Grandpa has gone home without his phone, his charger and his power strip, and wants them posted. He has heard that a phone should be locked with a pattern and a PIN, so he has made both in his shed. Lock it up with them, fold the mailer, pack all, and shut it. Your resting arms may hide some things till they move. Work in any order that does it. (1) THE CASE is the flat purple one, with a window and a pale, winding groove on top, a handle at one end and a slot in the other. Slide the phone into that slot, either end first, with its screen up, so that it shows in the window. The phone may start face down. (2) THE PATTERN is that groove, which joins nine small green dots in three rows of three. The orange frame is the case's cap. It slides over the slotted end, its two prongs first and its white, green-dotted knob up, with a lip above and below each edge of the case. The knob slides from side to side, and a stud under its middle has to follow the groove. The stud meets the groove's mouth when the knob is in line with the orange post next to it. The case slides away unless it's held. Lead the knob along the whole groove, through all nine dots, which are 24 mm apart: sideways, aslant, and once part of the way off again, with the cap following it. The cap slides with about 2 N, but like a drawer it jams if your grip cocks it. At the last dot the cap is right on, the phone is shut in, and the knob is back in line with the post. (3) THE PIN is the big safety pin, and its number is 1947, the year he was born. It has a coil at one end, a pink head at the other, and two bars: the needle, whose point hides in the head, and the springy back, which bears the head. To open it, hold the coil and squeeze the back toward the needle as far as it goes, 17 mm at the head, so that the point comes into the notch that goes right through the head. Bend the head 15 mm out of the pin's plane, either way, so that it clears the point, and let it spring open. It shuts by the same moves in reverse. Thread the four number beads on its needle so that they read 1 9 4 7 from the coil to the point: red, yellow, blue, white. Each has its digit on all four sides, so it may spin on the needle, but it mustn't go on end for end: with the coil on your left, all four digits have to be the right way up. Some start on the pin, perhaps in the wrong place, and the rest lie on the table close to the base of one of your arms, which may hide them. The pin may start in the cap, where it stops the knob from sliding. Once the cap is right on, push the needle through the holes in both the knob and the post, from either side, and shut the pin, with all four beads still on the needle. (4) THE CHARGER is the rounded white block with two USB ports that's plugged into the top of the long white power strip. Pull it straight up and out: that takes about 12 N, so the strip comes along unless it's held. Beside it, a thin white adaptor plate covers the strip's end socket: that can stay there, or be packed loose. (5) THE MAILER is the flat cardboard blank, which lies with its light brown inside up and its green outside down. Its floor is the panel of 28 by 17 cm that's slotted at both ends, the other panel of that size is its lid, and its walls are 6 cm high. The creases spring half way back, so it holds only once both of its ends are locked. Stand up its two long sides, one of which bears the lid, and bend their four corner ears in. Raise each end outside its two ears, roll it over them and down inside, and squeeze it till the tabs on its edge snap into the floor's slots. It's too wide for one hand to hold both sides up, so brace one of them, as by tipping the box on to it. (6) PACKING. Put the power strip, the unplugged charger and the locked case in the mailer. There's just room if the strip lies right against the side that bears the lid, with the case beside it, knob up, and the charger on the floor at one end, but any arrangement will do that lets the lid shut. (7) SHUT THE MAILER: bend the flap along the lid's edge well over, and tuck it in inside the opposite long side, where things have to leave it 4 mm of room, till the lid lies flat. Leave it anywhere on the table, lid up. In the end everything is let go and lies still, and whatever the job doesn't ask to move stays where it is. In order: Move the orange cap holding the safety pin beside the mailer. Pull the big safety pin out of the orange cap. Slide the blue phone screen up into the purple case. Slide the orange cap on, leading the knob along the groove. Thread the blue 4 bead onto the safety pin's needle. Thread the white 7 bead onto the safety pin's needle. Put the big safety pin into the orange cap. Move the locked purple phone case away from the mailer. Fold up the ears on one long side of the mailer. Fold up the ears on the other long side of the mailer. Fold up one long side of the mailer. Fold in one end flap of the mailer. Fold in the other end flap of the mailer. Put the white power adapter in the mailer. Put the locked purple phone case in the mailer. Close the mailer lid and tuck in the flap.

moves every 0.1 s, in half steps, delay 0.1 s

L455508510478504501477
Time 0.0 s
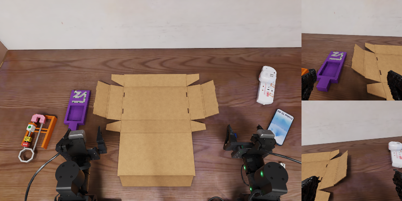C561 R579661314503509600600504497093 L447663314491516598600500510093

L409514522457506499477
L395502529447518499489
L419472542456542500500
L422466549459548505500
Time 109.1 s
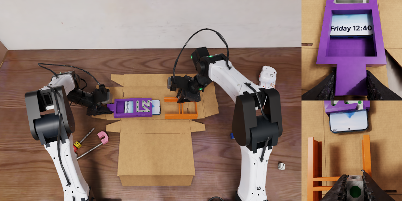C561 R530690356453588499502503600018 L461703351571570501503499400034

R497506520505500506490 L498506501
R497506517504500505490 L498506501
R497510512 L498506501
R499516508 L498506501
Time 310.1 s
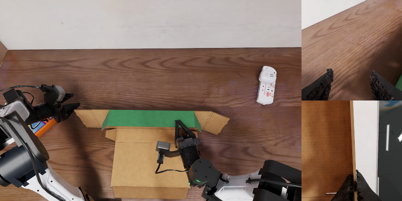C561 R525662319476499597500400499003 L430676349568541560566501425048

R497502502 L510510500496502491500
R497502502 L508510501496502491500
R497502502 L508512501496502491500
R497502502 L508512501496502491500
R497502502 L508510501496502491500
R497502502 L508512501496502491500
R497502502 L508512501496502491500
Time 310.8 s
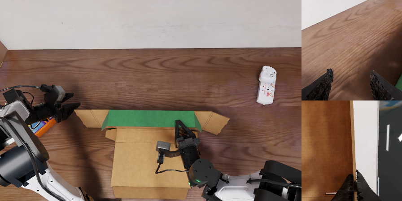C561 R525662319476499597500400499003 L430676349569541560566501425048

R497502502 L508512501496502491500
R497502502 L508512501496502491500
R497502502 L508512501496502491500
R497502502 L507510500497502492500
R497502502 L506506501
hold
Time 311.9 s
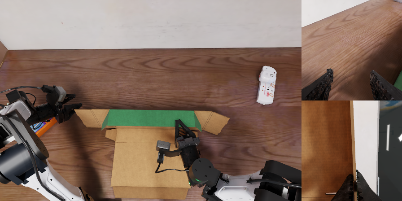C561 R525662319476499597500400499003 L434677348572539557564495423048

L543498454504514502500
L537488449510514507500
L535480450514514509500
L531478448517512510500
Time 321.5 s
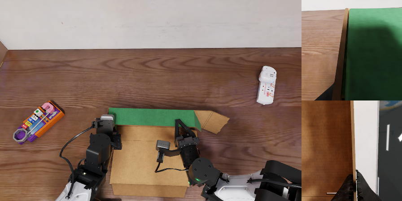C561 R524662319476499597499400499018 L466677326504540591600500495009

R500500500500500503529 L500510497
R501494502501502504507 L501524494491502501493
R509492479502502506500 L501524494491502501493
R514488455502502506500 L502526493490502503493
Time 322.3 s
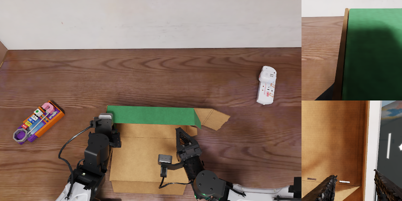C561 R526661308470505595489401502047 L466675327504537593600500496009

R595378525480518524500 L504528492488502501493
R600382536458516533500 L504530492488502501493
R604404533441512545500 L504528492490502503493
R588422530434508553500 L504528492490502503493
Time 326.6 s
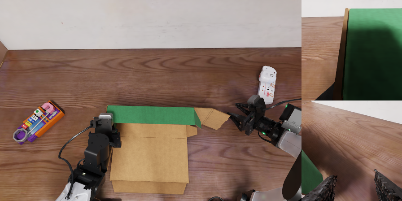C561 R579676338436534569574501567047 L466675327504537593600500496009

R502496503 L504528492490502503493
R501496502 L504528492490502503493
R501496502 L503528490488502501493
L505528489488502501493
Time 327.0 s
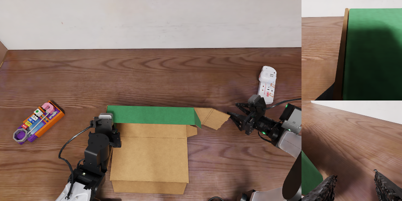C561 R579676338436534569574502567047 L466675327504537593600500496009

L505536489487502502493
R501496502 L506542488485504503493
L507548485482504503493
L507548485482504503493
L507546485485504503493
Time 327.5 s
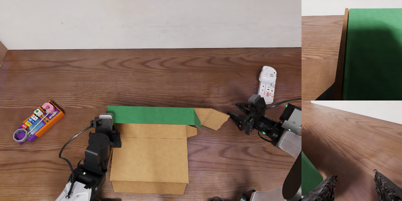C561 R579676338436534569574502567047 L466676327503539592600500496009

L505542486485504503493
L502530489490502503493
L501518492494502502493
L503518490492502503493
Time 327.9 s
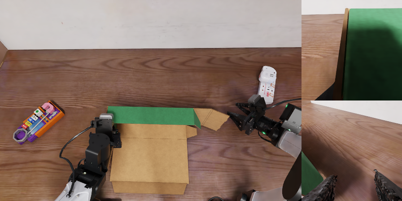C561 R579676338436534569574502567047 L466677327503539592600500496009

L503520490492502503493
L503524490490502503493
L503526490490502503493
L503526490490502503493
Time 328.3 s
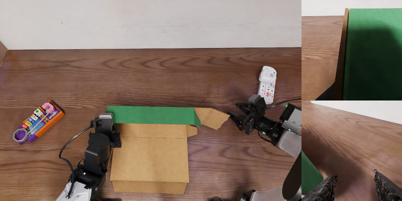C561 R579676338436534570574502567047 L466676327504538593600499496009

L505526489490502503493
L505526489490502503493
L503526490490502503493
L501526492490502503493
L503528490490502503493
L505528489490502503493
L503528490490502503493
L503528490490502503493
L503528490490502503493
L503528490490502503493
L505528489490502503493
L505528489490502503493
L503528490490502503493
L501528492490502503493
L503528490490502503493
L505528489490502503493
L505528489490502503493
L503528490490502503493
L503528490490502503493
L503528490490502503493
L503534488486502505493
L505540486484504505493
L505542486484504505493
L505546484482504506493
L507552482479504505493
L504550482479504505493
L505544484482504506493
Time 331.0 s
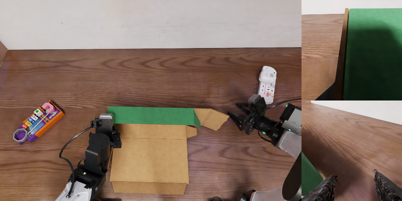C561 R579676338436534570574502567047 L466678327503540592600500496009

L505538486485504503493
L505536486485504503493
L505536486485504503493
L505536486486504505493
L505536486486504505493
L505536486486504505493
L505536486486504505493
L505536486486504505493
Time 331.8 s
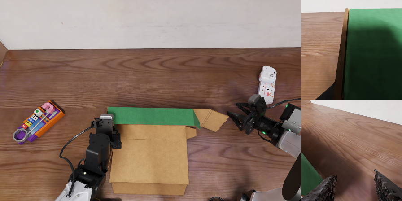C561 R579676338436534570574502567047 L466679327503541591600500496009

L505532486488504504493
L505532486488504504493
L505532486488504504493
L503532488488504504493
L503532488488504504493
L503532488488504504493
L505530486488504504493
L505530486488504504493
L503528488491504504493
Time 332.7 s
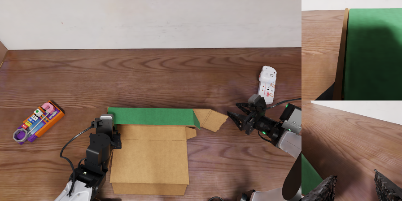C561 R579676338436534570574502567047 L466679326503542591600500497009

L505526489491504504493
L505526489491504504493
L505524489491504504493
L505524489491504504493
L505526489491504504493
L505526489491504504493
L505524489491504504493
R480498503498494497500 L505524489491504504493
R458498506496488495500 L505524489491504504493
R441498501495484494500 L505524489491504504493
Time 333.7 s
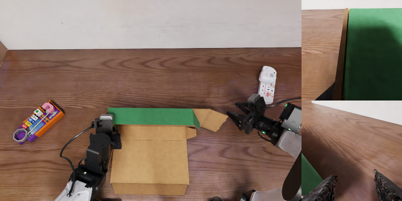C561 R576675339434534567572501570047 L466679326503542591600499497009

R441504494494484492500 L505524489491504504493
R449506478495486494500 L505526489491504504493
R456506467498488494500 L505524489491504504493
R458508456499490496500 L505522489491504504493
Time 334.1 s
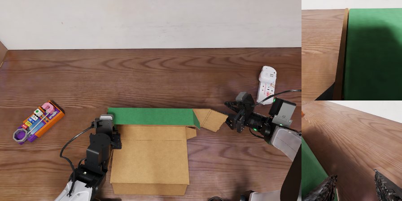C561 R567673337429536561565500576047 L466679326503542591600499497009

R454520444495488496500 L505522489491504504493
R453528435492492499500 L505524489491504504493
R456530436492496499500 L505524489491504504493
R457528435492498499500 L505524489491504504493
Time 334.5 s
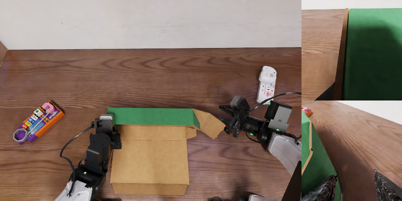C561 R560672330427536558561497579047 L466679326503542591600499497009

R460528435490502500500 L505524489491504504493
R458528439488502501500 L505524489491504504493
R453528443488502504500 L503520490494504505493
R449530450485504503500 L503516490494504505493
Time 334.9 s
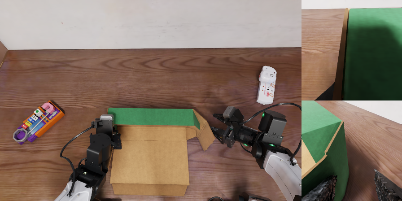C561 R553671322427536559560493579047 L466680326503543590600499497009

R443532450482502506500 L501516492494504505493
R443532460482504506500 L502516493495504504493
R445534468481506504500 L502514493495502504493
R447538479479514505500 L501516492494502505493
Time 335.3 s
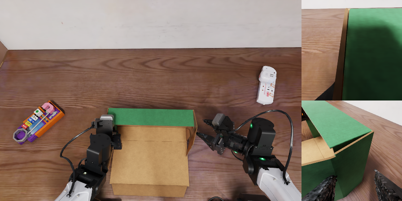C561 R542670316425534556558493581047 L466680326503543590600499497009

R453540487480522503500 L502516493495502504493
R469540498480542503500 L502514493495504504493
R489540508478562501500 L502516493494504505493
R495542506480568503500 L508516494494508505493
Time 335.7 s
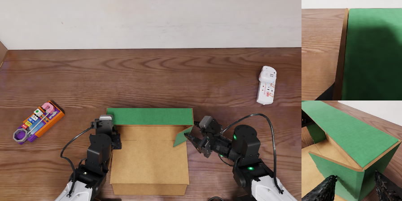C561 R535670316434534567569494572048 L465680326500543591600500500009

R498540504482570503500 L510516493495510504493
R503542508484568505500 L512516493495512504493
R507540510486568505500 L514516492494512505493
R509536516488568504500 L514516492494512505493
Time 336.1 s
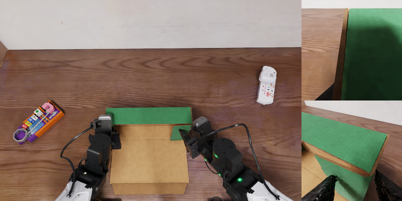C561 R533671318459533585590497544048 L464680326499542591600500501009

R510532520488570501500 L515516494495512504493
R512526523493566500500 L517516493495514504493
R513520525496564501500 L517516493494514505493
R514516527497552502500 L517516493494514505493
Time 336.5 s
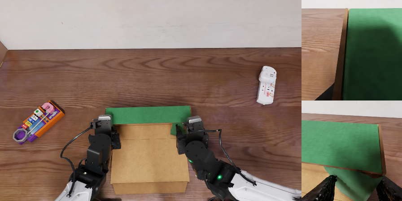C561 R532674322489538592599497513049 L464680326499542591600500502009

R514508532501542504500 L517516493494514505493
R511504522502526503500 L517516493495514504493
R511504512503516500500 L517516493495514504493
R512504506502510499500 L517516493494514505493
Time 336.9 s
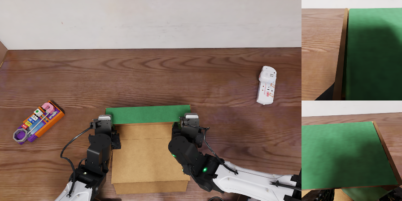C561 R532675325500539592600499500049 L464680326499542591600500502009

R511504505500510497500 L517516493494514505493
R511504505500510497500 L517516493494514505493
R511504505502508496500 L517516493494514505493
R511504505502508496500 L517516493494514505493
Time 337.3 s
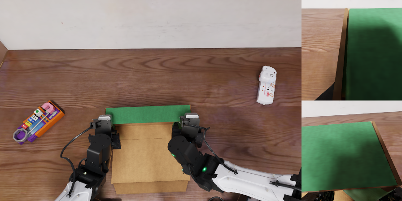C561 R532675325501539592600500499049 L464680326499542591600500502009

R511504505501508494500 L517516493495514504493
R511504505502508496500 L517516493495514504493
R511504505502508496500 L517516493494514505493
R511504505502508496500 L517516493494514505493
R511504505502508496500 L517516493495514504493
R511504505502508496500 L517516493495514504493
R511504505502508496500 L517516493494514505493
R511504505502508496500 L517516493494514505493
R510504503502506496500 L517516493495514504493
R511502502502506496500 L517516493495514504493
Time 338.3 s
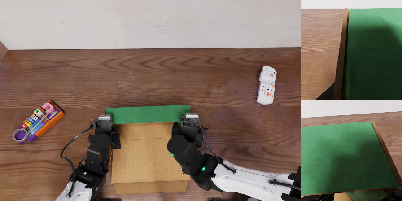C561 R532675326502538592600500498048 L464680326499542591600500501009

R510502500 L517516493494514505493
R507502500 L514516492494512505493
R507502500 L514516492495512504493
R507502500 L514516492495512504493
R507502500 L514516492494512505493
R507502500 L514516492494512505493
R507502500 L514516492495512504493
R507502500 L514516492495512504493
R510502503499502496491 L514516492494512505493
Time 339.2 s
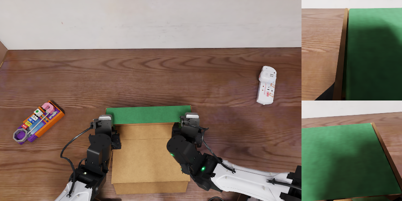C561 R533675326503538592600499497048 L464680326500542591600500501009

R513502508500502497491 L512516493494512505493
R515502507499500498482 L512516493495510504493
R514504505497496500482 L512516493495510504493
R510506503497494500482 L512516493494512505493
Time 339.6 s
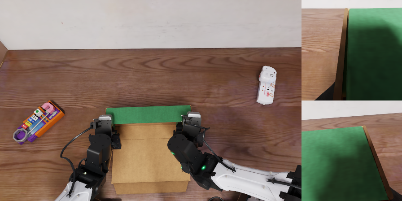C561 R536675327508537593600498492026 L464680326499542591600499501009

R508506497497492500483 L514516492494512505493
R508506494497490500486 L515516494494512505493
R504506492496490501488 L515516494494512505493
R501506494496490501490 L515516494494512505493
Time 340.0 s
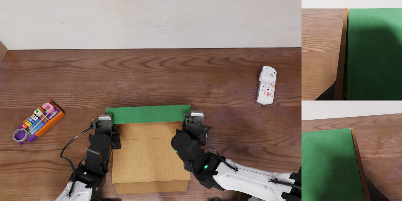C561 R537675327507537593600498493011 L464680326499542591600499501009

R499506496497492500491 L515516494494512505493
R499506496497494500495 L515516494494512505493
R501506494497494500495 L515516494494512505493
R501506494498494501495 L514516492494512505493
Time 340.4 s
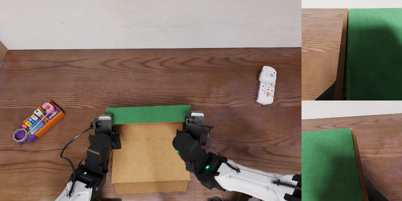C561 R537675327506537593600498494010 L464680326499542591600499501009

R499506496 L515516494494512505493
R502506496 L515516494494512505493
R500506497 L515516494494512505493
R502506496 L515516494494512505493
R502506496 L515516494494512505493
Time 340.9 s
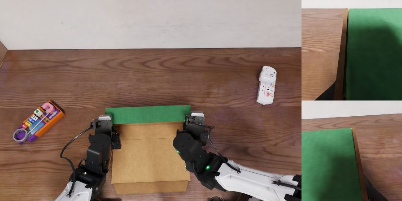C561 R537675327505537593600498495010 L464680326499542591600499501009

R504506495497492500490 L515516494494512505493
R507506492497486500490 L515516494494512505493
R507506492497488500491 L515516494494512505493
R507506492498492501491 L515516494494512505493
R505506494 L514516492494512505493
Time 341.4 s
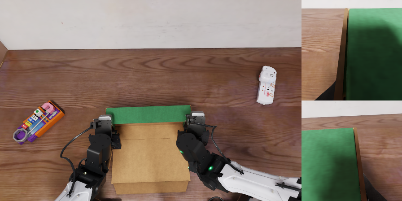C561 R537675327502538593600498499009 L464680326500542591600499501009

R505506494 L512516493494512505493
R505506494 L514516492494512505493
R505506494 L514516492494512505493
R505506494 L514516492494512505493
R504506495 L512514493495510504493
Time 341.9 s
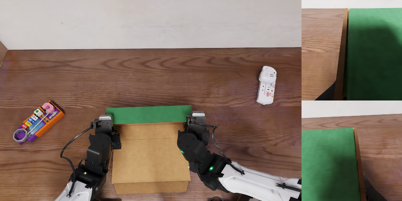C561 R538675327501538593600498500009 L465680326500543591600499500009

R504506495 L512516493495510504493
R502506496 L510516493494510505493
R500506497 L510516493494510505493
R502506499 L510516493495510504493
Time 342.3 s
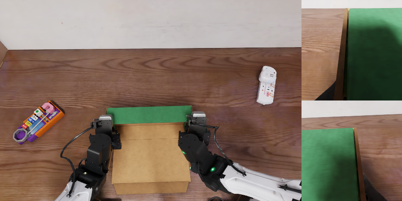C561 R538675327500537593600499501009 L465680326501543591600499500009

R502506499 L510516493495510504493
R500506497 L510516493494510505493
R502506499 L510516493494510505493
R502506499 L510516493495510504493
R500506497 L510516493494510505493
R500506497 L510516493494510505493
R502506499 L510516493495510504493
R502506499 L510516493494510505493
R502506499 L510516493494510505493
R500506497 L510516493495510504493
R500506497 L510516493495510504493
R502506499 L510516493494510505493
R502506499 L510516493494510505493
R500506497 L510516493494510505493
R500506497 L510516493495510504493
R502504499499500498523 L510516493495510504493
R500502500500500500524 L510516493494510505493
R500502500500500500517 L510516493494508505493
R502504499 L508516494495508504493
R501496482 L508512504495508504493
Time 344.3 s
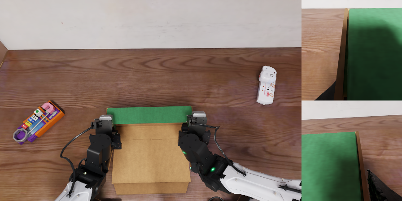C561 R538674327500537593600500500031 L465680326501543590600499499009

R501488464 L507510512494508505493
R503478453 L505508521494506505493
R502472452 L503506528495506504493
R505474459 L500504520496504505493
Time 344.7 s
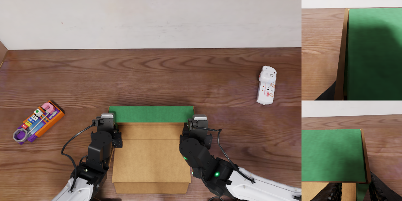C561 R538672320499539592600498503031 L467680329504544590600499496009

R504474468502506503500 L495504511496502505493
R501478482502506503500 L494504505
R496478495505506504500 L494504505
R494480492493500500500 L494504505
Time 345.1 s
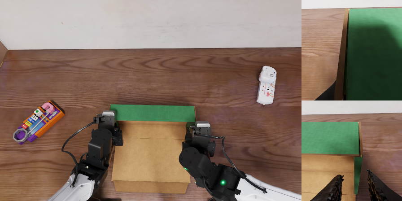C561 R539671316500539592600498501031 L467680329505544590600499495009

R494486482480494497500 L494504505
R487482472464484499500 L494504505
R480482465454478501500 L494504505
R473488460445476503500 L494504505
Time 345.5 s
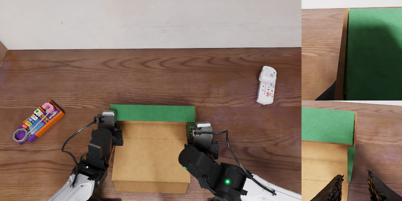C561 R542671311500556583599488507031 L467680329505544590600499495009

R474494457442474502500 L494504505
R473506453440474502500 L494504505
R473516450437470499500 L494504505
R474534447438468496500 L494504505
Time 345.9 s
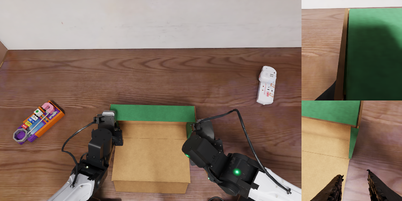C561 R542673304496579561598490519031 L467680329505544590600499495009

R474544447436466494500 L494504505
R477554445436464494500 L494504505
R479558444436464494500 L494504505
R481534460454472499500 L494504505
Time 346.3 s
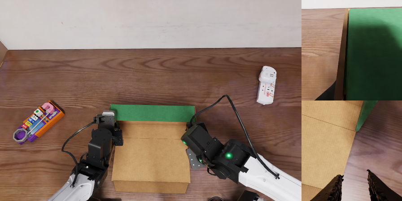C561 R542683296496595530594493533031 L467680329505544590600499495009

R478510476475480503500 L494504505
R481492491489486505500 L494504505
R485490496495490504500 L494504505
R489490498496492501500 L494504505
